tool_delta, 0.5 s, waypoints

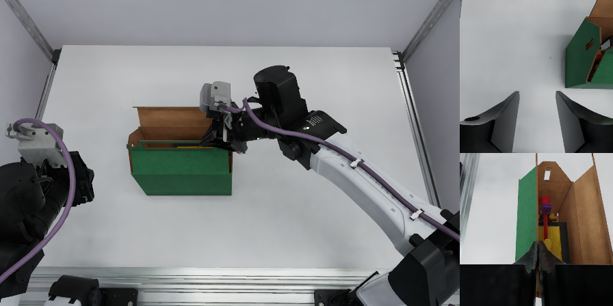R -48 603 303, -93 38 3, 1 -4 100, 3. L -305 626 237, -3 53 85, 100 0 3, 40. Camera 860, 0 91 42, 100 0 0

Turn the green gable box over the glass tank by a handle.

R484515506505500507497 L500500500500500500501
